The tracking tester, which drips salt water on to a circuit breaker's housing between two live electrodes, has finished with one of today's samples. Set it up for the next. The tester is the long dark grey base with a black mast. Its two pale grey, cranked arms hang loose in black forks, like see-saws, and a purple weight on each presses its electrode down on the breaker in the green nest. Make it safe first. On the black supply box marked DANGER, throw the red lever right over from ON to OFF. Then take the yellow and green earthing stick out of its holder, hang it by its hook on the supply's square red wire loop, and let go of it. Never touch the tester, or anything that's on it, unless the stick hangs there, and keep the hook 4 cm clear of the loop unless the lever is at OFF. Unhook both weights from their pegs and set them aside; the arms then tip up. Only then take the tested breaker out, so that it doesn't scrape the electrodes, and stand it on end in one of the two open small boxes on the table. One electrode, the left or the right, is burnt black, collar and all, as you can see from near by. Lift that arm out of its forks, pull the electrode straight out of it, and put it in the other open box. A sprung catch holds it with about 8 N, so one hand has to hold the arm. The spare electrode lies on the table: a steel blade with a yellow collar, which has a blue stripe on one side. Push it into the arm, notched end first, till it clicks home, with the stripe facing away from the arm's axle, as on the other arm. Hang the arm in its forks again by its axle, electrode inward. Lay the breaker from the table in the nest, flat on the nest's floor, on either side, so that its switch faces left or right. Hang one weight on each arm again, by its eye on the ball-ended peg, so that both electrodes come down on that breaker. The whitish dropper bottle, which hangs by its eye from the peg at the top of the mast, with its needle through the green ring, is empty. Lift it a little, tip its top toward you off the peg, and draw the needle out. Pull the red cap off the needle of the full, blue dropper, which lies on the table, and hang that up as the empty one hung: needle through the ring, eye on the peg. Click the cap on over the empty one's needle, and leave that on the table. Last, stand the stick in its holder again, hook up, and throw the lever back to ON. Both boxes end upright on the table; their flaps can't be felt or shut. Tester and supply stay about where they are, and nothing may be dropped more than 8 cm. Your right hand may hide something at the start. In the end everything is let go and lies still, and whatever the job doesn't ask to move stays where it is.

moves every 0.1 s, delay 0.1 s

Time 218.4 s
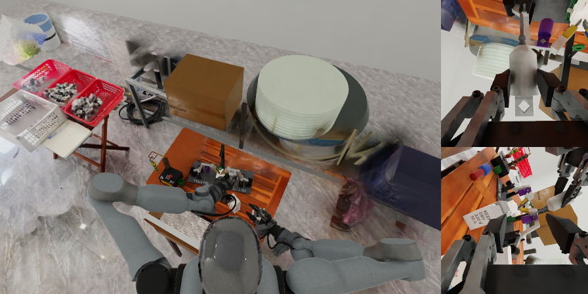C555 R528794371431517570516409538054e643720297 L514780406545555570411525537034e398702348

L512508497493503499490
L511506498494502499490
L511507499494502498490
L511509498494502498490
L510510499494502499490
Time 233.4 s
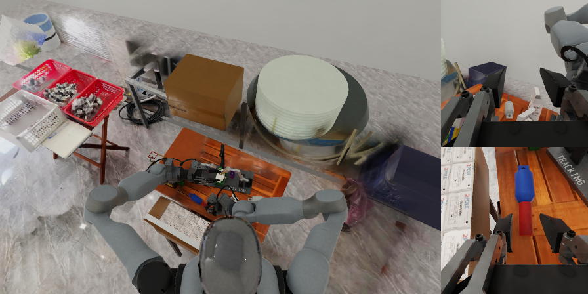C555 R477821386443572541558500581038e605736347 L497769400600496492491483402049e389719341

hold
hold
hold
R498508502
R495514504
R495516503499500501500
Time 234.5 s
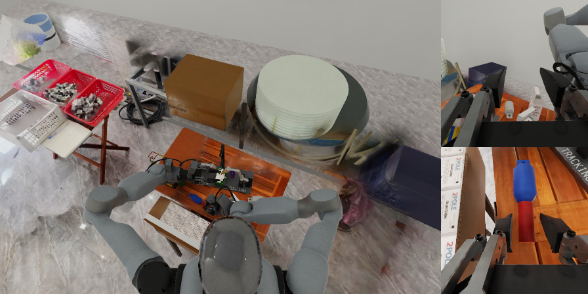C555 R475827389443571541558500581038e601739349 L496769400600495492491483402049e389719341

R495506501
R497505501
R498504501
R498504501
R498502499
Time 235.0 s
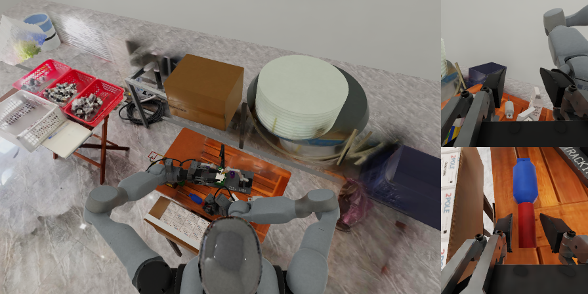C555 R473829390443571541558500581038e599740350 L496769400600495492491483402049e389719341

R499501498
R499501498500499500462
R499501498500499500462
R500501499500500500474
R500500499500500500480
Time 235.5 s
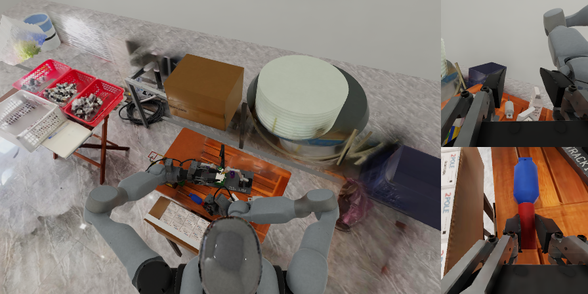C555 R473830390443571540558500582021e599740350 L496769400600495492491483402049e389719341

R500500499500500500480
R500500499500500500480
hold
hold
hold
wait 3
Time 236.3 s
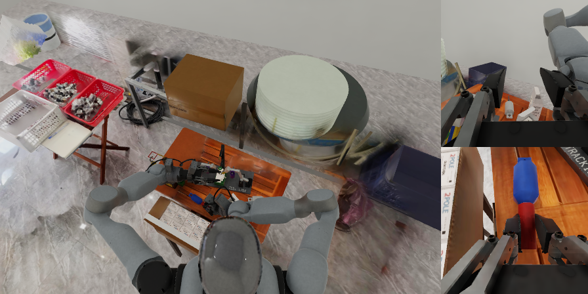C555 R473830390443571541558500581021e599740350 L496769400600495492491483402049e389719341

hold
hold
hold
R502495499500500501490
R504489497499500502490
R504485497499499503490
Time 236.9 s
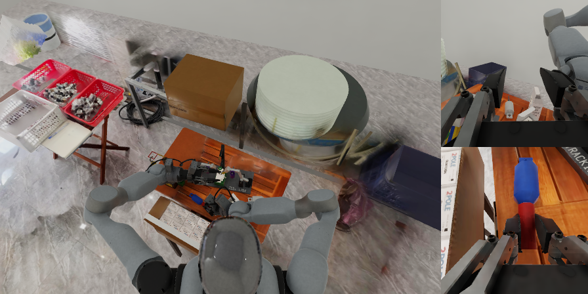C555 R474829389443571540558501581021e600740349 L496769400600495492491483402049e389719341

R503483498500499503490 L500501500
R504484499500500503490 L499501501
R503483498499500503490
R503484498499500503490
R505485497500500504490e514498490
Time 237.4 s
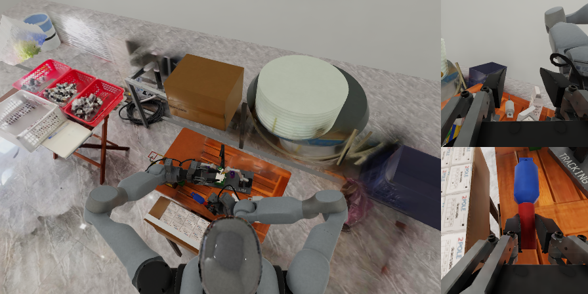C555 R476823387439569539558505582021e606737347 L496770401600496492491483402049e389719341

R508488495499500505490e517500487
R509490494498500505490
R509489494499500505490
R509489494499500506490
R509490493499500505490
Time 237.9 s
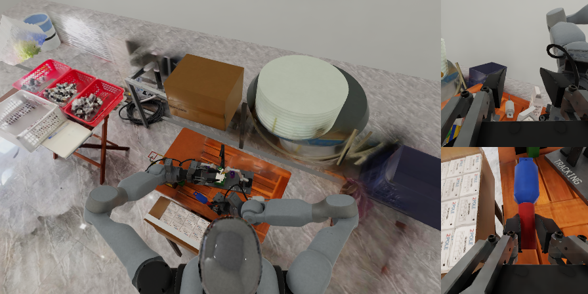C555 R481817385434565538557511581021e614735341 L496770401600495492491483402049e389719341

R509491494499500505490
R506492494499500504490
R508493495499500504490
R508491494499500505490
R511491495498500505490
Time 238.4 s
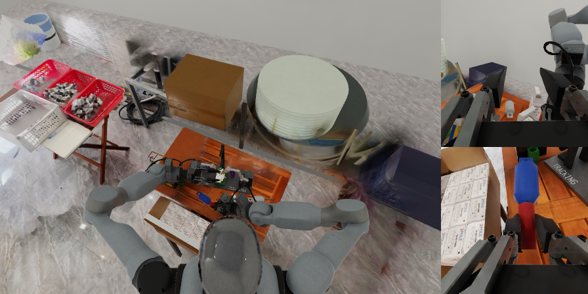C555 R485813382429560537556517581021e620733335 L496770401600495492491483402049e389719341

R510491495498500505490
R510490496499500505490
R510490495499500505490
R510491495499500505490
R508493495499500504490e510501485
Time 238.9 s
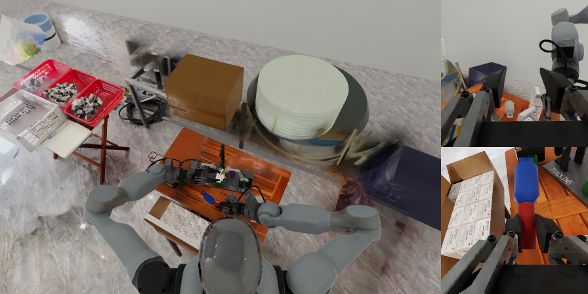C555 R491808380424555535555524580021e627731328 L496770401600495492491483402049e389719341

R508493496499500504490e510501485
R509490497500500505490
R511489498500500505490
R510490497499500505490
R510489497499500505490
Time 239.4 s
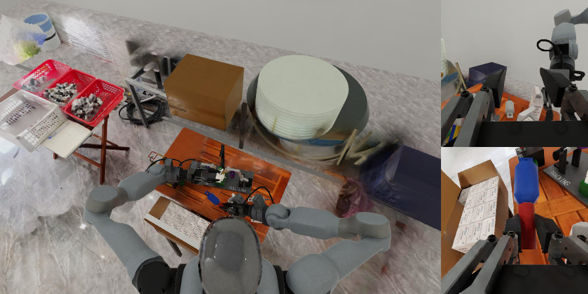C555 R496805378420549534552529580021e632730320 L496770401600495492491483402049e389719341

R511489497500500505490
R511489498500501505490
R508492498499500504490
R507492498499500504490
R510490500500500505490
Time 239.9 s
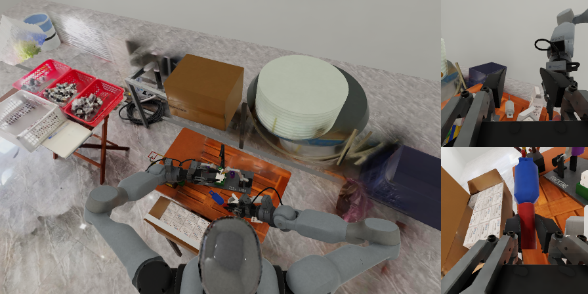C555 R501801376417544534550534580021e636727315 L496770401600495492491483402049e389719341

R512490500500500505490
R512490501500501505490
R512490501501501505490
R512491500501500505490
R512491500500500505490
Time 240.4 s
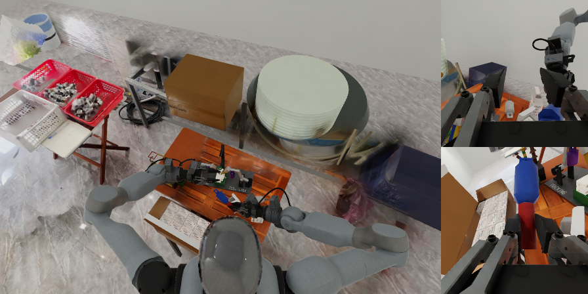C555 R506795375413535534547538580021e639725308 L496770401600495492491483402049e389719341

R510493501500501504490
R510492502501500504490
R511490502501500505490
R513490504501500505490
R512491503501500505490
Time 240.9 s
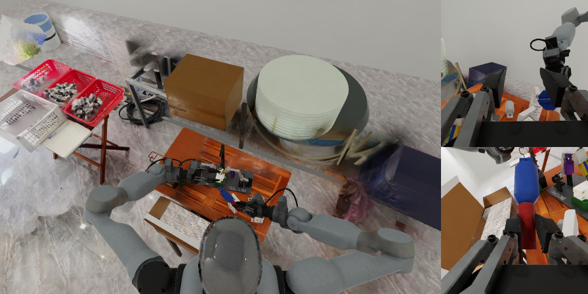C555 R511791375410528534543542580021e641723303 L496770401600495492491483402049e389719341

R513491504501500505490
R513491503501500505490
R513490503502500504490
R509493503501500503490
R509492505502500504490
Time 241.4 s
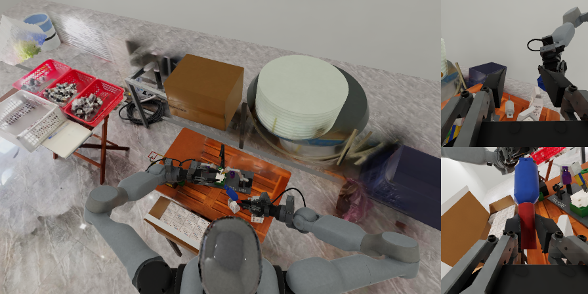C555 R517787375408520533539543581021e642722300 L496770401600495492491483402049e389719341

R509490506504499505490
R511490508504499505490
R511491509503499505490
R511490509504499505490e500506498
R509492508504499504490e499506498
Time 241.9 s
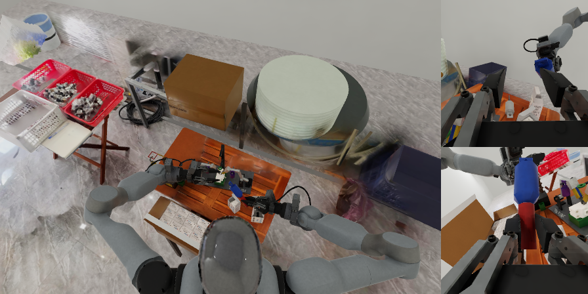C555 R521782377406510532533542585021e642722300 L496770401600495492491483402049e389719341

R506493511505499504490
R502493514506497505490
R501493515507497505490
R502494517507497504490
R502497511504498503490
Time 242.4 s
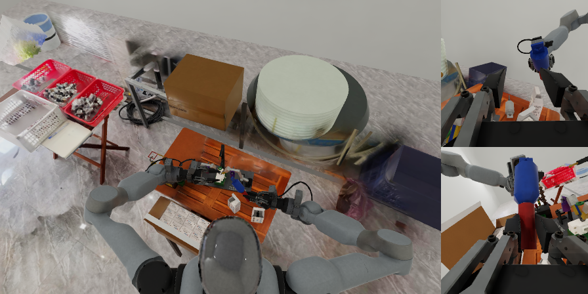C555 R523778382404499527525536590021e640726304 L496770401600495492491483402049e389719341

R498499512504499502490
R493500512505498502490
R491499513505497502490
R492500513505497502490
R493500514505497502490
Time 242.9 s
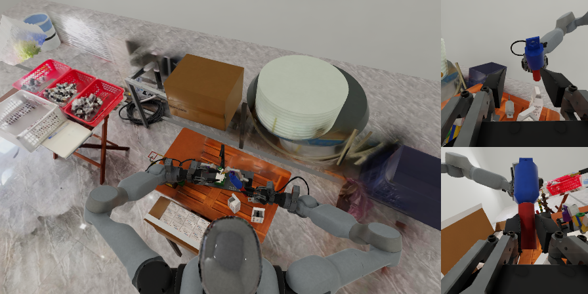C555 R520778387403494523520531593021e637731310 L496770401600495492491483402049e389719341

R493500514505497502490
R496500510504499501490
R496501509503499501490e494511504
R494501507e493513504
R493501508502499501490
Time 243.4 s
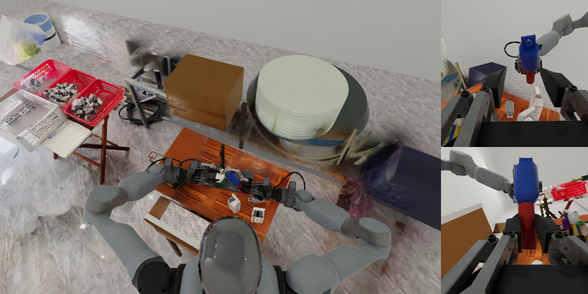C555 R517778392402490518515524596021e632736317 L496770401600495492491483402049e389719341

R494500508502499501490
R495501507502498501490
R496501506
R496500507502499500490
R496499505
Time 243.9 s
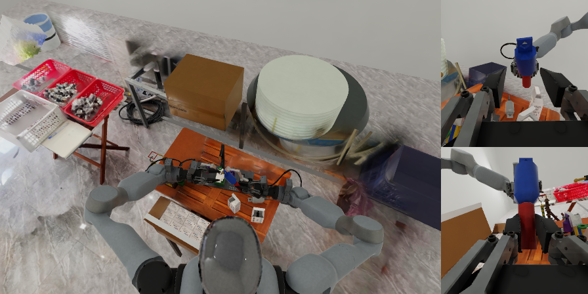C555 R514779394402488515512522597021e629740320 L496770401600495492491483402049e389719341

R496498505503499501490e495510501
R497499505e495511500
R497500506
R497500505501499501490
R496500504
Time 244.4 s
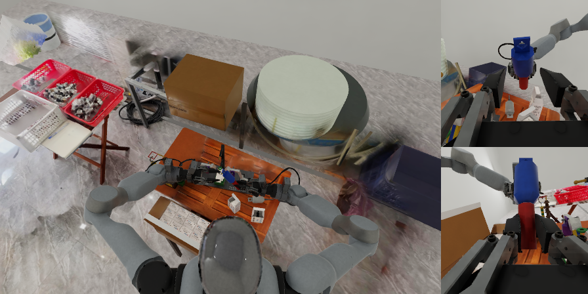C555 R512780396402487513510520598021e627743321 L496770401600495492491483402049e389719341

R497500505502500501490
R497499505
R496500504501499500490
R496500504501499500490
R497499505502499500490e495509501
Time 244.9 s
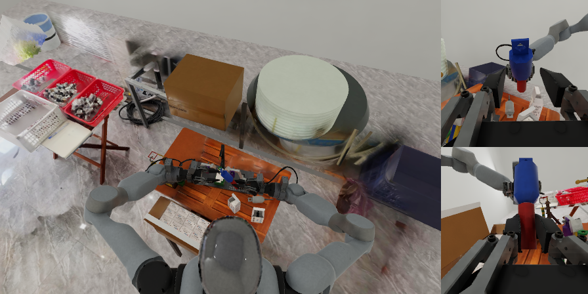C555 R510780397402486512509518598021e625745323 L496770401600495492491483402049e389719341

R499499503e496508499
R500498503
hold
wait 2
L504500500
L508501500499501500500
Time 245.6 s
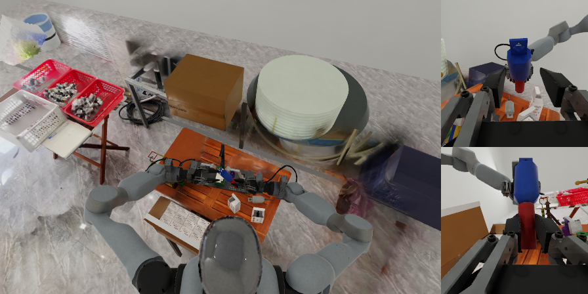C555 R509780398402486511508517598021e624747323 L496770401600495492491483402049e389719341

L510501500
L508500501499500499500
L506500502
L506501501499500500500
L506500501499501500500
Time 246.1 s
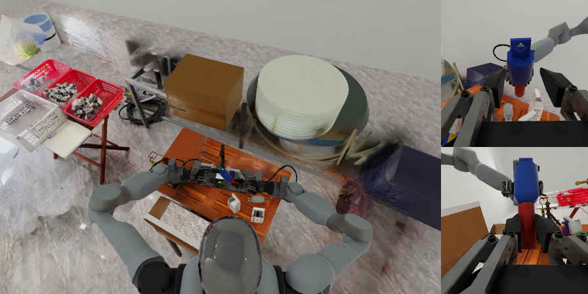C555 R509780398402486511508517598021e623747323 L500770401599495491490482402049e391720343

L506500501
L504501501
L504501500
L505500501499500499500
L505499500
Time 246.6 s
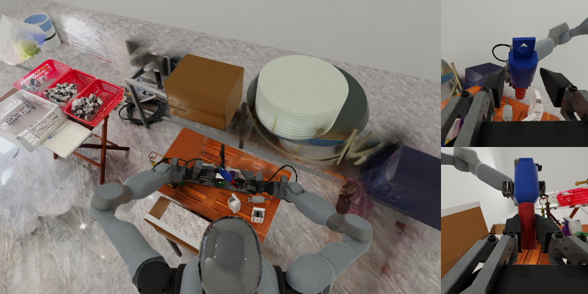C555 R509780398402486511508517598021e623747323 L503770401599494490489481402049e393720344

L505500499e504496504
L504500500e503494503
L505500499
L504500499
L504500499
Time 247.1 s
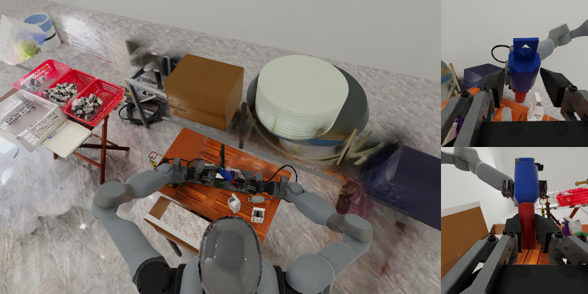C555 R509780398402486511508517598021e623747323 L505770401599493490488480403049e394720346

L504499500
L503499500
hold
L501500500500500500460
L501500500500500500460
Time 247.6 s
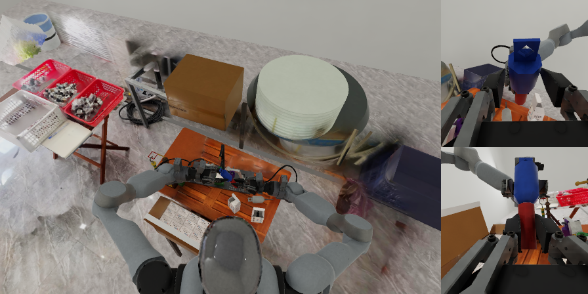C555 R509780398402486511508517598021e623747323 L506770401599493490489480403044e395720346

L500500500500500500460
L500500500500500501467
L500500500500500501467
L500500500500499500467
hold
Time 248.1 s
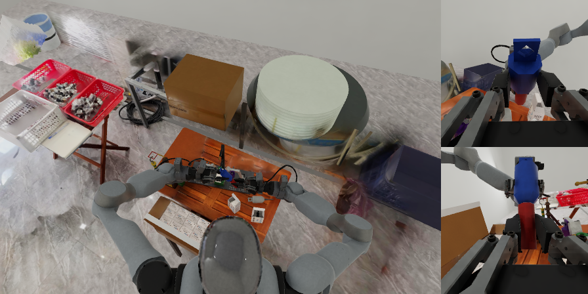C555 R509780398402486511508517598021e623747323 L506770401599494490489480403034e395719346

hold
hold
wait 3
R502503499 L498497500
R504505498 L496495501
R505506499 L496495502
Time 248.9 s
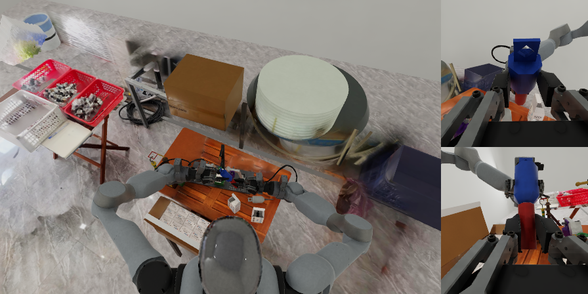C555 R509780398402486510508516598021e623747323 L506770400599494490489480403034e394719346

R506509499 L495494503
R507511500 L493492504
R508512500 L493491505
R508511500e500507493 L494492505
R505507499e499508494 L497495502
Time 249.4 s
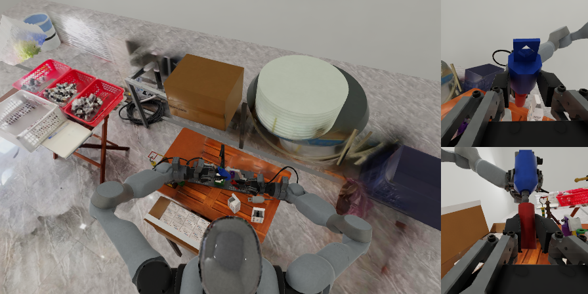C555 R511782397402486510508516598021e623748323 L504767401599494490489480403034e393718345

R505506500 L496495503
R504505500 L496494503
R504506499 L496494503
R504506499 L496493503
R504506499 L496494503
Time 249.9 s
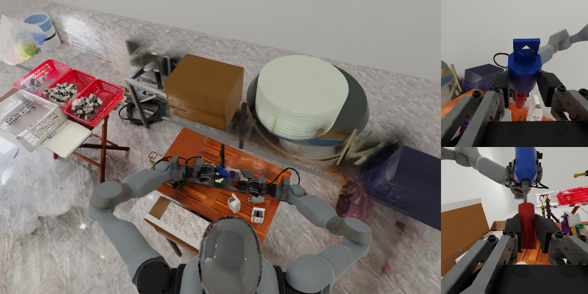C555 R512784397402486510508516598021e623750321 L503766401599494490489480403034e392717344

R504506499 L496494503
R504506499 L497494503
R503505500e498508495 L497494503
R502503500e498507496 L498496502
R502502501 L498498502
